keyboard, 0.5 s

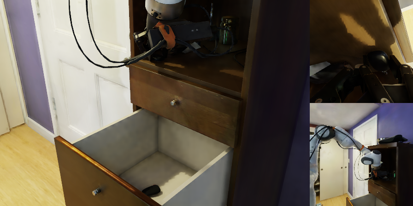R 7 270 842, -9 84 54, -94 10 -31, 37. Camera 512, 0 45 90, 100 0 0

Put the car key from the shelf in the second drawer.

> d13 r1 s11 e11 x37
